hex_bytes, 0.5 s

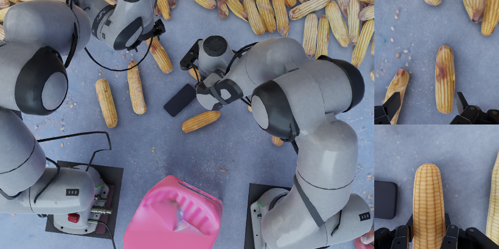R 78 1284 366, 0 100 0, 61 0 79, 44. L -143 1169 469, 0 100 0, 88 0 48, 83. Camera 1304, 0 99 15, 100 0 0

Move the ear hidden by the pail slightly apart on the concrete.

8008077FE800800800F458008008008008008000E2
